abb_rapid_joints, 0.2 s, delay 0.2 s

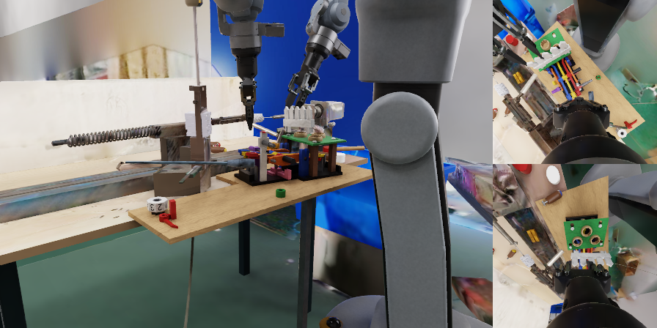R joints -106 -72 35 136 -64 -18 -6, 304 -94 191, 24 43 -87, -78 62 9, 48. L joints -20 -47 66 -115 9 9 76, 349 76 164, -1 -10 -99, -44 89 -9, 0. Camera -71 926 307, 44 -86 -25, -89 -45 0
T_ROB_R: MoveAbsJ [-106.0,-72.3,34.7,136.5,-63.7,-17.7,-5.6], vmax, fine, tool0;
T_ROB_R: g_MoveTo 47.6;
T_ROB_L: MoveAbsJ [-19.8,-46.9,65.8,-114.9,9.1,9.3,75.8], vmax, fine, tool0;
T_ROB_L: g_MoveTo 0.0;

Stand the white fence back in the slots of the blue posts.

T_ROB_R: MoveAbsJ [-109.0,-72.0,36.8,136.2,-68.0,-17.2,-11.2], vmax, fine, tool0;
T_ROB_R: g_MoveTo 2.3;
